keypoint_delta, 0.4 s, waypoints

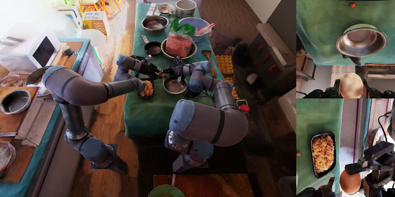R 90 788 693, -77 55 32, -58 -81 -1, 55. L 74 794 694, 87 50 1, -1 0 100, 42. Camera 1405, -2 85 53, 100 2 0

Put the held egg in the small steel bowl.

R640457488518513498509510517 L361485485489516490493513524
